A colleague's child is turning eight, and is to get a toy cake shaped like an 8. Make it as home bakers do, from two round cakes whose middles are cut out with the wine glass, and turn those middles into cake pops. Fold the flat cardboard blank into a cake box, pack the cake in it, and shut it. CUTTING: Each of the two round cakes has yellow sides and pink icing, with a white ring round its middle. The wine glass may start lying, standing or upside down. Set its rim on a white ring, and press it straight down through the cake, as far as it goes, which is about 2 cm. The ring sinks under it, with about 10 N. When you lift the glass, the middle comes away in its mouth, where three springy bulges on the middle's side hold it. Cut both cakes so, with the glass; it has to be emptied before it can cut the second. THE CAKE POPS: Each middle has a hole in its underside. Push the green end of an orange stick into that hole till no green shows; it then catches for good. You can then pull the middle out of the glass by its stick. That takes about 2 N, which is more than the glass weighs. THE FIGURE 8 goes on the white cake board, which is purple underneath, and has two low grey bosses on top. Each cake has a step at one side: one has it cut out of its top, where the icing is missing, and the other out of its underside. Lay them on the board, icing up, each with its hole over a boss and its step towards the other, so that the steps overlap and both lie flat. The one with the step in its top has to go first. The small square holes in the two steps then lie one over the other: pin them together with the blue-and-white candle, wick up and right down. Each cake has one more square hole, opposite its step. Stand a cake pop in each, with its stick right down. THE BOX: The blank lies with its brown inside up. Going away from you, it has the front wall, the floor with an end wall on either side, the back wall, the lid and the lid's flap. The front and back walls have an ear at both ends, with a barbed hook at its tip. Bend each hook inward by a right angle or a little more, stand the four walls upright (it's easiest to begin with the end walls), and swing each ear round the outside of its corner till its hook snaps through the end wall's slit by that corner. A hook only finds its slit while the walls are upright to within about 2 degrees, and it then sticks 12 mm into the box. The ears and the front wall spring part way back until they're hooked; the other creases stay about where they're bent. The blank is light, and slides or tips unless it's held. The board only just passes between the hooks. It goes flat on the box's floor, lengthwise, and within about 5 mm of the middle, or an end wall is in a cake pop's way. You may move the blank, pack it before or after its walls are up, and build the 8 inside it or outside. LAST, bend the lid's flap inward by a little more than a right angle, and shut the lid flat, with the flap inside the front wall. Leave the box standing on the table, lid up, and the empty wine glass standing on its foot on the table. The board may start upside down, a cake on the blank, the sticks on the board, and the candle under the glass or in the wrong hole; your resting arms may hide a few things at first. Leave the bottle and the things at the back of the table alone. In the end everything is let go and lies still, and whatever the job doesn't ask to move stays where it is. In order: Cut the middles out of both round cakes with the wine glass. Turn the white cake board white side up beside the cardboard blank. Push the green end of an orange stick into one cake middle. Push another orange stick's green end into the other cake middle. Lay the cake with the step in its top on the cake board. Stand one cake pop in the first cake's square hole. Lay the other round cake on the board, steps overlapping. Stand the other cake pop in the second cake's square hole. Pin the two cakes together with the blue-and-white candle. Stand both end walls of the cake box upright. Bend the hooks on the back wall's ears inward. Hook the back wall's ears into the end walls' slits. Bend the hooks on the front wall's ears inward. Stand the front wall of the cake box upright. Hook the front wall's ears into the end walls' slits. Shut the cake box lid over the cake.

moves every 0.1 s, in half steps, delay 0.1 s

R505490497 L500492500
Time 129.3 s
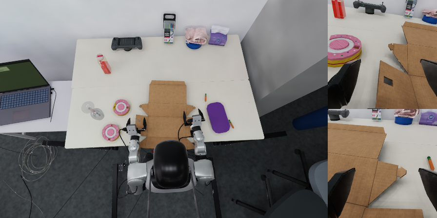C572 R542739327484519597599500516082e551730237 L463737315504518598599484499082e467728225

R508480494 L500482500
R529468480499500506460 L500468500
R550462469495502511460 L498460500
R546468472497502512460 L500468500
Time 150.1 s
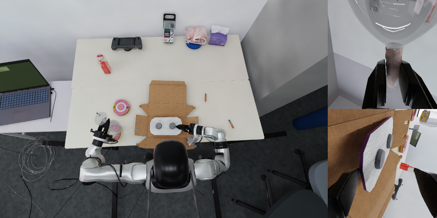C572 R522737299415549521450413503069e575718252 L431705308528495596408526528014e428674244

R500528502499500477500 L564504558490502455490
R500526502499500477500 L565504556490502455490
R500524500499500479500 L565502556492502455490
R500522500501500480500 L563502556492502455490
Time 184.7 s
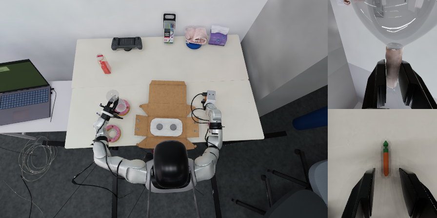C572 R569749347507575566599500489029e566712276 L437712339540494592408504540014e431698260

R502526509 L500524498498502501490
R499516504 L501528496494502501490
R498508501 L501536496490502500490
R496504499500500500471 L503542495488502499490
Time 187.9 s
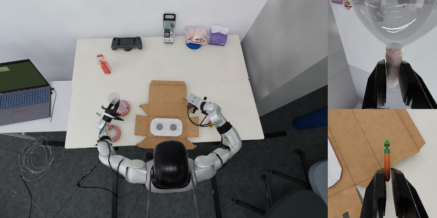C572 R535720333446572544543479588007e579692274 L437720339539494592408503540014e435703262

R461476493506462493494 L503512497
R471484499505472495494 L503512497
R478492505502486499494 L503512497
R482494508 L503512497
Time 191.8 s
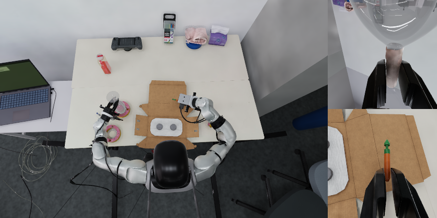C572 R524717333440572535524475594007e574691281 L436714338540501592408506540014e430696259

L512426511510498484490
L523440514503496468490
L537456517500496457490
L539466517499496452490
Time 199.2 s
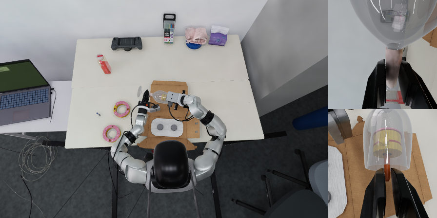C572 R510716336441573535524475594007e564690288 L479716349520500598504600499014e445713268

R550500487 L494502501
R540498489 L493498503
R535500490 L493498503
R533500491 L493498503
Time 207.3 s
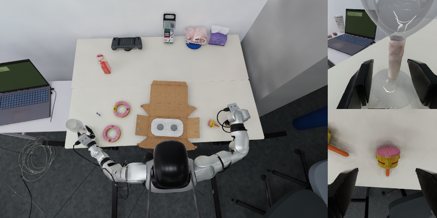C572 R601737307510599506597489523074e584687268 L381744299441509580580500560046e441719240

L531478481506502499500
L520474484
L528468468
L539462458
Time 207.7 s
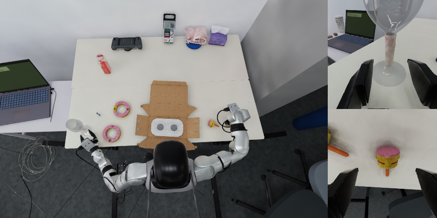C572 R601737307510599506597489523074e584687268 L387741294442509581581500559046e443718228

L552460471494512499500
L558464489487526501500
L561478512481536502500
L562490525481538502500
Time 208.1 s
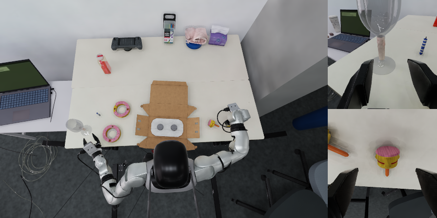C572 R601737307510599506597489522074e584687268 L397735289452515586588504548046e443711217

L560498533479538501500
L558506532477536503500
L552510533477536503500e482482508
L548512532477536503500e480484514
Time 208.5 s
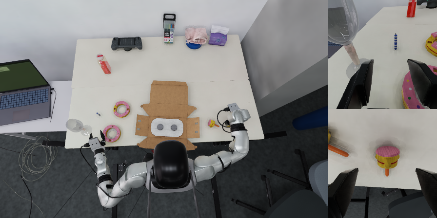C572 R601737307510599506597489522074e584687268 L407735295471524593596509528046e439706216

L542512530477536503500
L541506534478538505500
L539510536476538505500
L535514533474536504500
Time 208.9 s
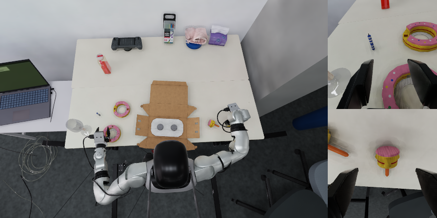C572 R601737307510599506597489522074e584687268 L416736302494536593599513502046e435702220

L528516531474534504500
L526518531475534502500
L523518532475534502500
L524520530475532502500
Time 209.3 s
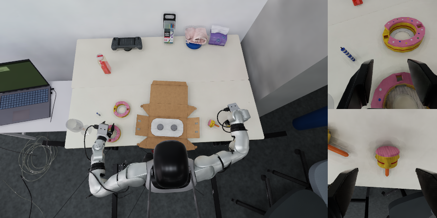C572 R601737307510599506597489522074e584687268 L423738309515548586596514475046e430699229

L527520527474532504500
L531520526474534504500
L535520525472534506500
L535520525472534506500
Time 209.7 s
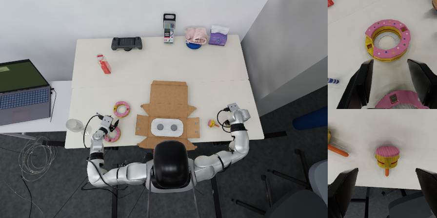C572 R601737307510599506597489522074e584687268 L430739316533558574587511453046e428698240

L532522520474532506500
L523522516476528507500
L518522512478522505500
L507514506486512505500
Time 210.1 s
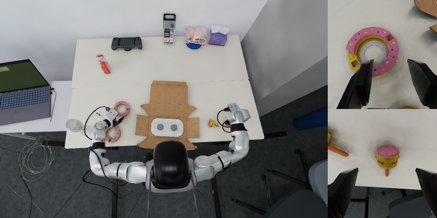C572 R601737307510599506597489522074e584687268 L438740321545568558575506434046e429698251

L505512505489508504500
L506504508491508502500
L508500516493508503500
L507502512493508503500
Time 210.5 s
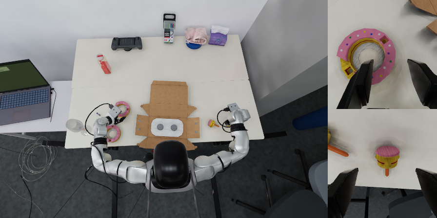C572 R601737307510599506597489522074e584687268 L440742322548572550570502429046e430699256

L507502512494508501500
L507502512494508501500
L506500512496508501500
L502500509
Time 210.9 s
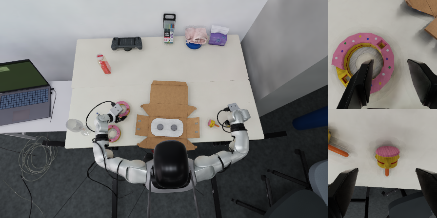C572 R601737307510599506597489522074e584687268 L442743324551574543565499424046e432699260

L498498508
L498496508
L500492508
L500492508
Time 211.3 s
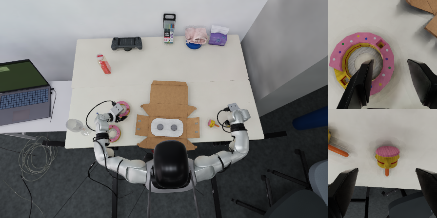C572 R601737307510599506597489522074e584687268 L442743324551575541564498423046e432699261

L500492508
L500492508
L499494506
L499498504
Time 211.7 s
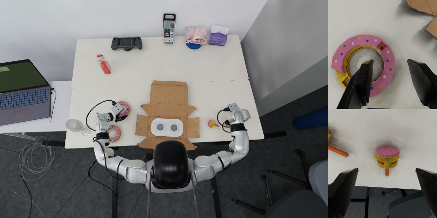C572 R601737307510599506597489522074e584687268 L443743325551575542564499423046e433699261

L500500500
L500500500
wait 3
R504524501 L503516503500500500492
R508550502 L506534508500500500492
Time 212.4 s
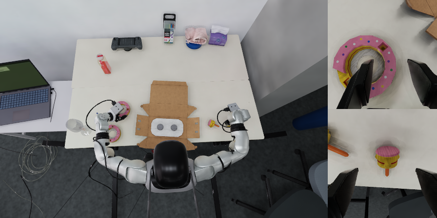C572 R601737307510599506597489522074e584687268 L443743325551575542564499423045e433700262

R509562504500498500500 L508544510500500500495
R507554506 L504542509
R507540506 L503530507
R505532503 L501524504
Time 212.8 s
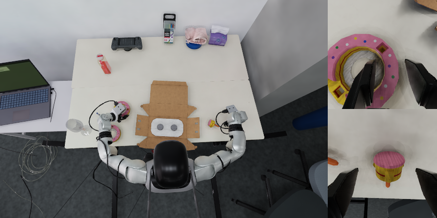C572 R603747307510599505597489523074e583693269 L444749327552574542564498424039e435703264

R503518503 L500514502
R502510500 L500508500
R500504500500500500460 L502504500501502502462
R498504500500500500460 L502502500501502502462
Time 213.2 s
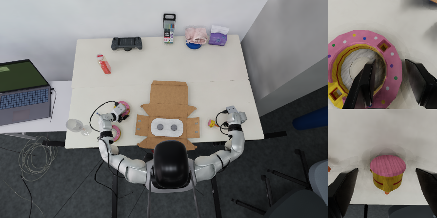C572 R603749307510599505597489522062e582694269 L444751327552574543565499424025e436704265

R498504500500498500460 L502502499500502502476
R498504500500498500460 L502504499500502500479
R498504500500498500462 L502504499500500500479
R498504500500500500462 L500502498500500500479
